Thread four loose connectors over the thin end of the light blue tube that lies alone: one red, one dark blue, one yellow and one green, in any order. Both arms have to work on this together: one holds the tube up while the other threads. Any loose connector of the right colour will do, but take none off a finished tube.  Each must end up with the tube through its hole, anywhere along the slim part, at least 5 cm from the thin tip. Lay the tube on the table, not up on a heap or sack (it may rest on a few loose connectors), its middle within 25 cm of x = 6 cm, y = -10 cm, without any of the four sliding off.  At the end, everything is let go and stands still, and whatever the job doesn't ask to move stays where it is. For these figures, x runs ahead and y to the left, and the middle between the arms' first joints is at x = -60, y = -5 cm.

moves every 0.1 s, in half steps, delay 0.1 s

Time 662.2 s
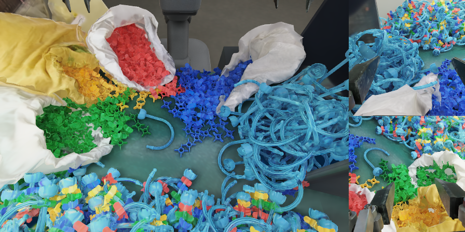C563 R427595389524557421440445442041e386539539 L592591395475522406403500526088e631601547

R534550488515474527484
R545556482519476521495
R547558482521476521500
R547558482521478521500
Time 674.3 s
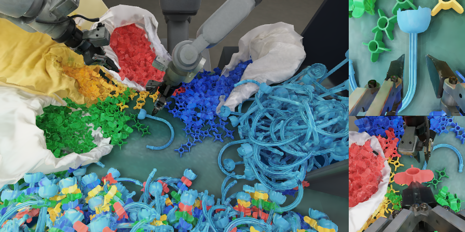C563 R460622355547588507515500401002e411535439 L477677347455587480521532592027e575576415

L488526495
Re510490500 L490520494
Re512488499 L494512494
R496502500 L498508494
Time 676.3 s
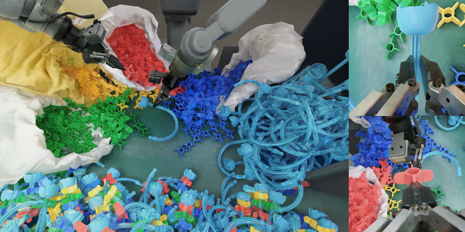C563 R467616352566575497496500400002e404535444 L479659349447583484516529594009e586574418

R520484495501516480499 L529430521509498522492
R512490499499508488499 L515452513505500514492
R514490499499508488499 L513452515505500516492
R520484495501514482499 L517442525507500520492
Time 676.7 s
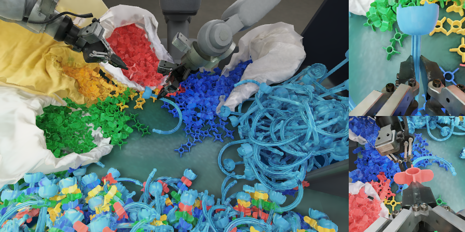C563 R471613350574566490486501401002e399537447 L483648354436576488512525596009e597573422

R520484497501516480499 L529430521507498522492
R512490499501508488499 L515454515505500514492
R514488499501508486499 L513452515505500514492
R520484495501514482499 L517442523507500520492
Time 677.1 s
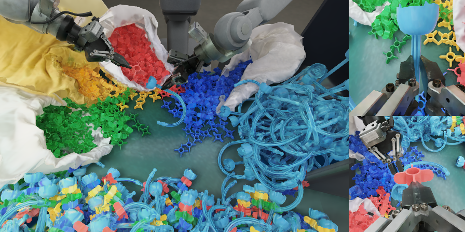C563 R474610349580559485479503402002e396539449 L488640356429569490508522597009e605573427

R520490497501516480499 L529430521509498524492
R514492501501508488499 L517456515505498514492
R514488501501508488499 L515456517505500514492
R518484495499514482499 L519442525507500520492
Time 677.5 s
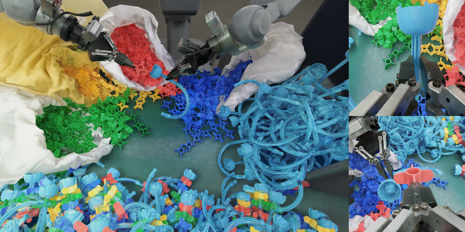C563 R477607347584549477470507405002e391541453 L493628361420560494505517598009e614574433

R520484497501516480499 L531430521509498524492
R514490503501508486499 L517458515505500514492
R516490501501508486499 L515458515505500514492
R518486495499512482499 L521444523507498520492
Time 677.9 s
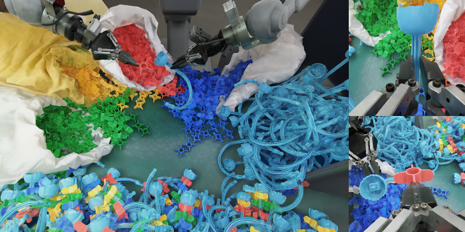C563 R480604346587539469462510408002e388544455 L497618364413549496502512599009e620575438

R522488499501514480499 L533432523509496522492
R514494501501508488499e492504508 L517458517505500514492
R516494501501508488499e494504506 L515458517505500514492
R518490495501514484499 L521446523507500520492
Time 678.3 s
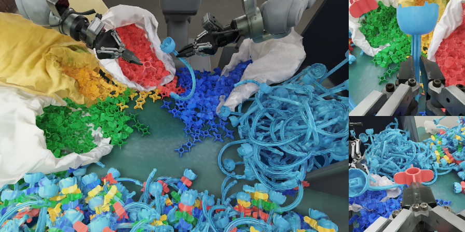C563 R483601344587530462456515411002e386546457 L502608368408539497499507600009e626576444

R522488499501514480499 L531432523507498522492
R514492503501508488499 L517458515505500514492
R516494501501508488499 L517458517505500514492
R520484495501514482499 L523444523509498518492
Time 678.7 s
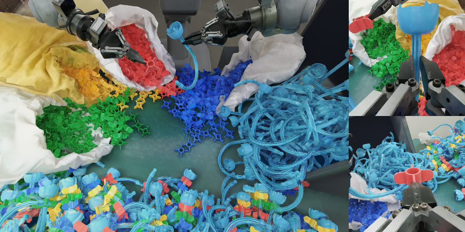C563 R485598343586521454450520416002e384548459 L507599371404527498498502600009e630577449

R524486499501514480499 L533432523509498522492
R516494503501508488499 L517458517505500514492
R520492501501508488499 L517462515505498514492
R524484495501512482499 L521446523507498518492
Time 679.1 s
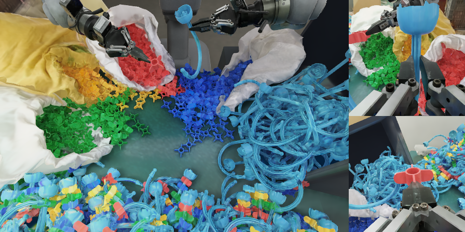C563 R488595341583511446445526421002e382550459 L512589375401515497497495600009e634579455

R528488501501512482499 L529440521505498520492
R520494501501508488499 L517456517505500514492
R526490501502504492499 L506482510
R528484497500504494499 L500494506
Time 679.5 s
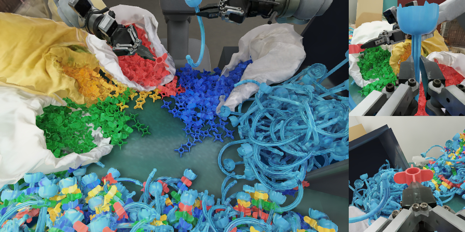C563 R492592340580504440442532425002e383551458 L516581377400506496496492600009e636579459

R532484501500502494499 L500498502
R526488501
R520492499502502498499
R516492499500502498499
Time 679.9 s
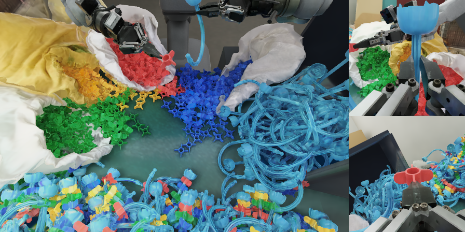C563 R497590340579502439442534426002e384550456 L516580378400506497496492600009e636579459

R516492501500500496499
R516492499
R516494497500502498499
R514494499
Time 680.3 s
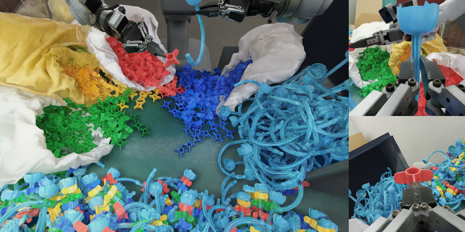C563 R499588339578500438441534427002e385550455 L516580378400506497496492600009e636579459

R508498502
R502500502
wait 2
R523492515
R539486528
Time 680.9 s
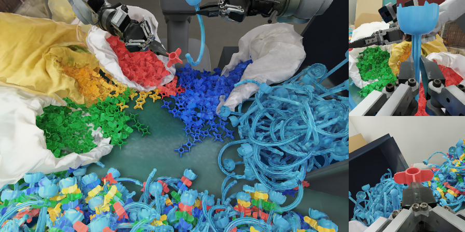C563 R501588340578501437441535427002e386549455 L516580378400506497496492600009e636579459

R548482538
R527486523
R515500511
R506510502
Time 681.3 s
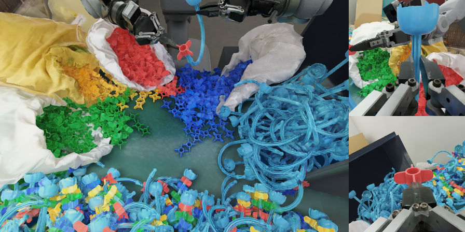C563 R507585344578500438442535427002e386548454 L516580378400506497496492600009e636579459

R510522504
R510526506
R508520506
R506518504
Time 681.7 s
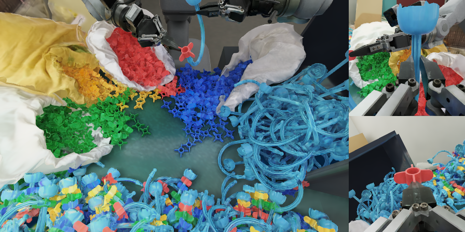C563 R509588345578500438442535426002e387549453 L516580378400506497496492600009e636579459

R504518502
R506522504
R506520504
R506520504
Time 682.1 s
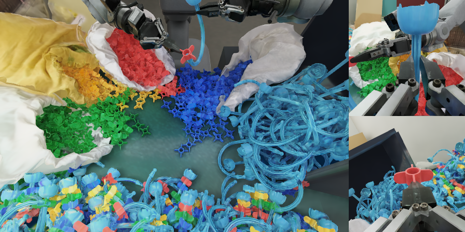C563 R510591345578500438442534426002e388549452 L516580378400506497496492600009e636579459

R504518502
R502514502
R500508502
R500506500
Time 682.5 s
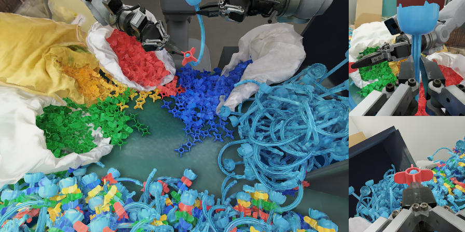C563 R510593346578500438442535426002e388550451 L516580378400506497496492600009e636579459

R500506500
R500504500
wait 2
R498502502500500500519
R496502504500500500519
R475506521500496504516
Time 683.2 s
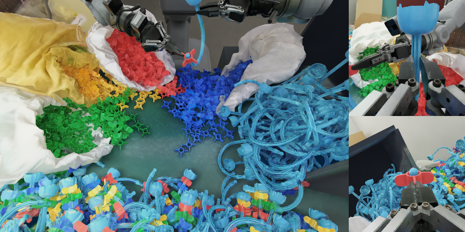C563 R510593346578500438442535426014e387550452 L516580378400506497496492600009e636579459

R454512540498492508506
R448508538498494508500
R463526526497486514500
R477544517493476522500
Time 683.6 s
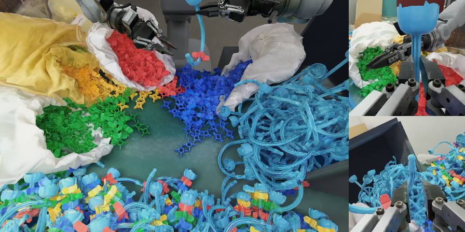C563 R504598355583506445446529421020e383550458 L516580378400506497496492600009e636579459

R472558505493476528500
R476558501493476528500
R480556503493476528500 L500520500
R478558503493476528500 L500540500
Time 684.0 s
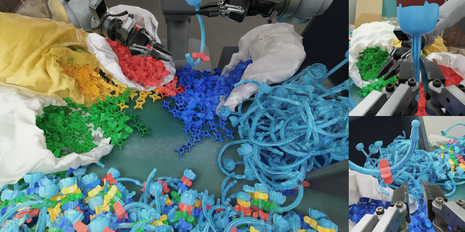C563 R501610357590520461458515411020e385548456 L516581378400505497496492600009e636580459

R478562505495474528500 L500554502
R480562503495476528500 L500554502
R480562503493476528505 L500552502
R480562507493474528505 L500554502
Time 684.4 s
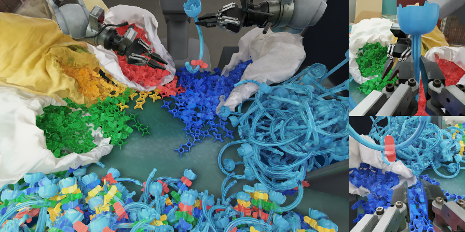C563 R498621360590535475471505404020e390546451 L516590378400506497496492600009e636582459

R480562505495474528500e546482460 L500554500
R482560505495474528500e550482458 L500554498e498496494
R482562507493474528500 L498534500e498486494
R482562507493474528500 L500512500
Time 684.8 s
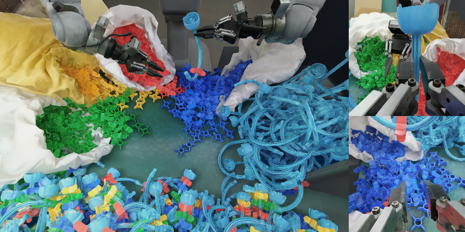C563 R495634363585552490490497401024e399543443 L516600378400506497496492600009e636583459

R482562507495474528500
R482560507493474528500
R482562507493474528500
R482562511495474528500
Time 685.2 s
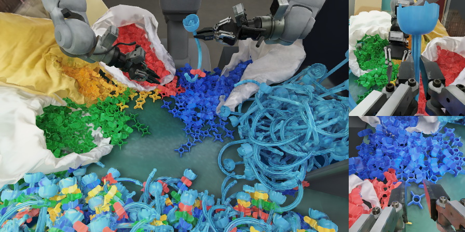C563 R491649366571570503513492401024e409542436 L516600378400506497496492600009e636582458

R482562509495474528505
R482560509495472528505
R484560511493472528500 Le498486496
R484560511493474526500 Le498486496
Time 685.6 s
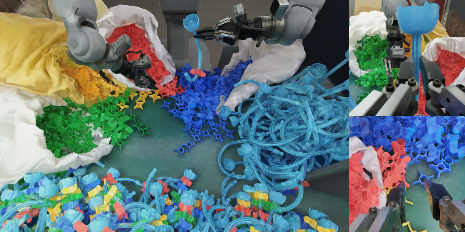C563 R486663369554583512534492406028e419542430 L516600378400505497496492600009e636582458

R484556511495476524500
R486548507497480522500e551504478
R490538504497484518500
R494522502498490510500
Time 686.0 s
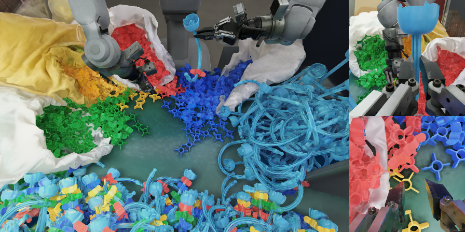C563 R483673371538591516548496412029e428543426 L516600378400506497496492600009e636581458

R494518504498492508500
R492518502498492508500
R496518504498492508500
R496518504498494508500e498512496
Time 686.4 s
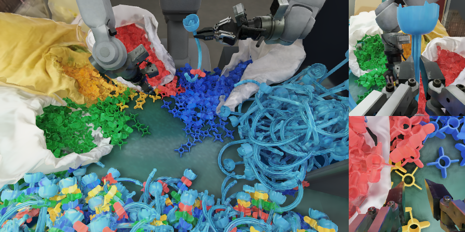C563 R482676371532593517553497415029e431544424 L516600378400506497496492600009e636580458

R496516504498494508500e494512496
R502512506500494504500
R502512504500494504500
R500510502500494504500
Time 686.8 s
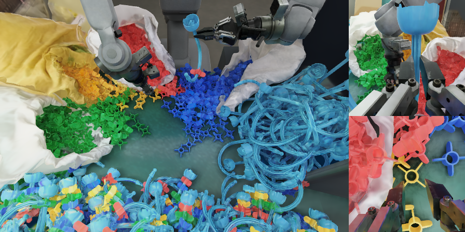C563 R480680372527595518557499418029e432545423 L516600378400506497496492600009e636580458

R502504502
Re492504500
Re490504500
hold
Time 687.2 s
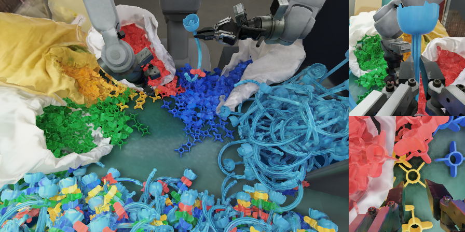C563 R480680372526595518558500419029e432546423 L516600378400506497496492600009e636580458

hold
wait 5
R506512504
R512524507498502502500
R512530509
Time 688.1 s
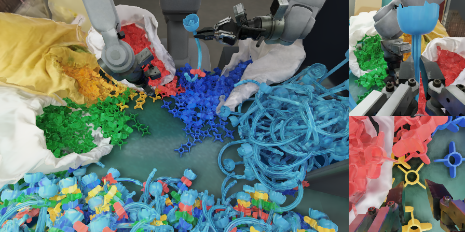C563 R481682372526595517557499418029e432547423 L516600378400506497496492600009e636580458

R511528512
R504524508e490524494
R504522506e486524495
R508512506
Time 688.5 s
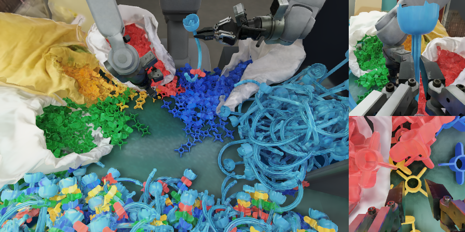C563 R483687374525595517557500418029e432549422 L516600378400506497496492600009e636580458

R506508504
R502502500500500500471
R500502500500500500471
R500500500500500500479
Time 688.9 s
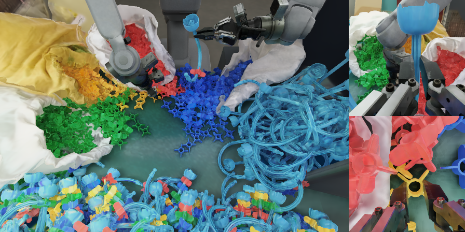C563 R483688374525595517557500418021e431550421 L516600378400506497496492600009e636580458

R502500500500500500479
R502500500500500500479
R502456498502502498490
R502412498
R509390480502516496490
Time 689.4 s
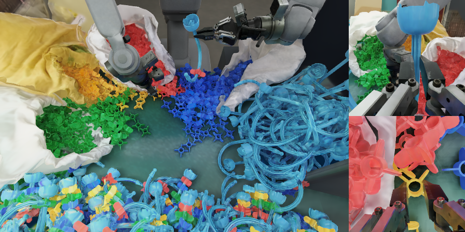C563 R483681375526595519557501418021e430548423 L516600378400506497496492600009e636580458

R515394473506528494490
R513410471508532492490
R513418467508534492490
R515422469508534492490
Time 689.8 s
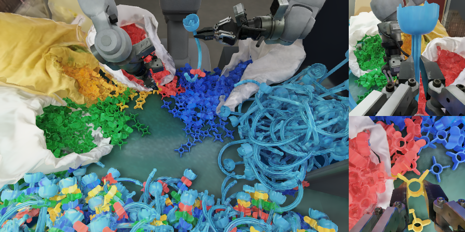C563 R486664371533592519540504408021e427541427 L516600378400506497496492600009e636580458

R515422469508534492490
R513422471508534492490
R513422471508534492490
R515422471508532490490
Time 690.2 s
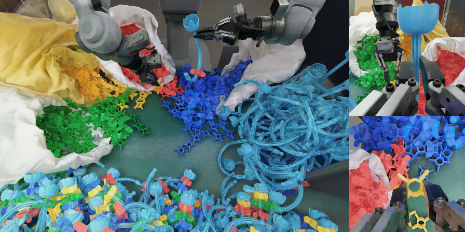C563 R490648365544589515513510401021e424538430 L516600378400506497496492600009e636580458

R515422471510532490490
R513422471510534492490
R513422471508534492490
R515420471508534492490
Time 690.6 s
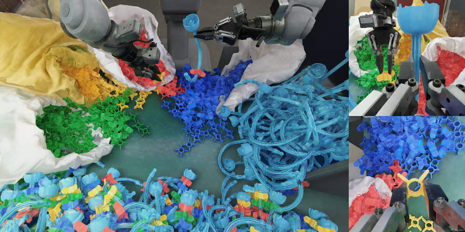C563 R493633359552585510490518402021e422534433 L516600378400506497496492600009e636580458

R513422471508534492490e503472518
R519418469508532492490
R519420467508532494490
R542424460506524496490
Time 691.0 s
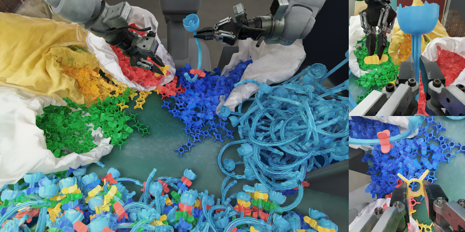C563 R497618353559581503468527409021e424530435 L516600378400506497496492600009e636580458

R564430455504516496490e567480487
R551458472500506498490e556484489
R509492488
R492500496
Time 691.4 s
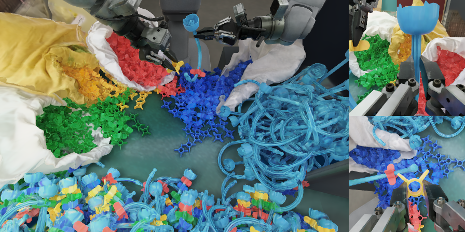C563 R505609347561580500463529412021e431528434 L516600378400506497496492600009e636580458

R496498498
R496498498
R496498498
hold
hold
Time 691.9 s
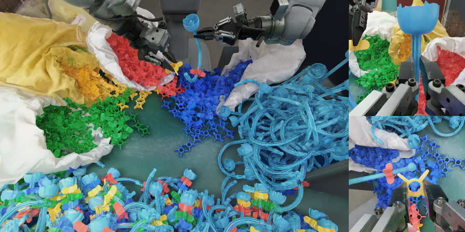C563 R505609347560580500462528412021e433528434 L516600378400506497496492600009e636580458

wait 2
R524498489498500504490
R543498482496500506490
R549500486498498506490
R530510497
R514516501e518498497
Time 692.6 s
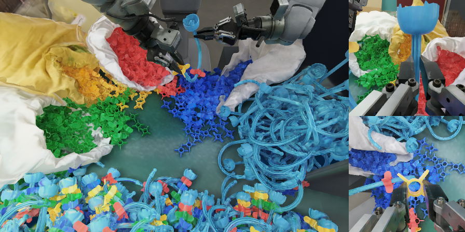C563 R511609344557582499461525411021e437528432 L516600378400506497496492600009e636580458

R510524504e512496499
R508528506
R508518504
R508516506
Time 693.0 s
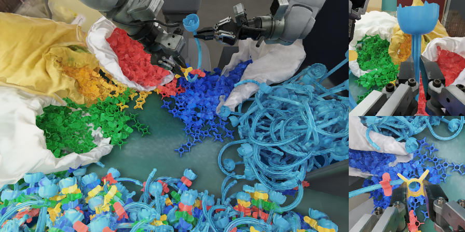C563 R512612344557582498461525411021e439528432 L516600378400506497496492600009e636580458

R508516506
R510520506
R510520506
R510518506
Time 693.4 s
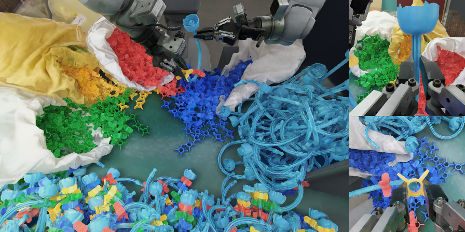C563 R513615345557582498461525412021e439528431 L516600378400506497496492600009e636580458

R510516506e510498500
R508512504e510496500
R502510502
hold
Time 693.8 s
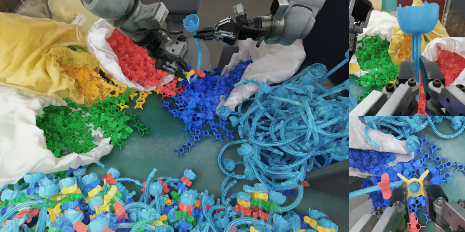C563 R514617345557582499461526412021e440528431 L516600378400506497496492600009e636580458

hold
hold
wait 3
R498502502500500500514
R496502504500500500513
